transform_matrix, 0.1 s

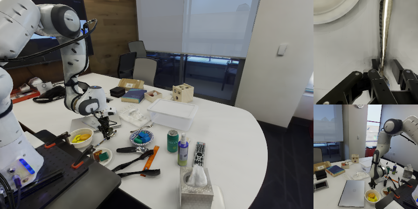R 425 76 16, 0 0 -100, 6 100 0, 30. Camera -61 -624 649, 75 48 -46, 52 -85 -2
matrix: -0.998 0.055 0.000 0.425 0.055 0.998 -0.001 0.076 0.000 -0.001 -1.000 0.016; gripper: 0.030

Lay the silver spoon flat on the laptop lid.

matrix: -0.999 0.054 0.002 0.426 0.054 0.999 -0.005 0.074 -0.002 -0.005 -1.000 0.016
